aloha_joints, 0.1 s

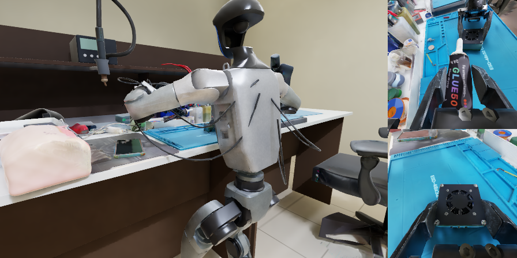R joints -1 -63 4 -39 47 34 38, 215 -86 28, 31 79 -53, 92 -39 -5, 62. L joints -59 57 -36 -2 -36 19 -73, 280 33 85, -8 -85 -53, -97 19 -15, 37. Camera -399 493 191, 77 -60 -21, -61 -79 0
[-1.034, 0.997, -0.637, -0.031, -0.634, 0.338, -1.273, 0.45, -0.026, -1.096, 0.074, -0.673, 0.815, 0.591, 0.657, 0.75]

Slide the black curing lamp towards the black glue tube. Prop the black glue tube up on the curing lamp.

[-1.032, 0.997, -0.636, -0.026, -0.635, 0.336, -1.272, 0.36, -0.032, -1.081, 0.084, -0.669, 0.783, 0.554, 0.657, 0.67]
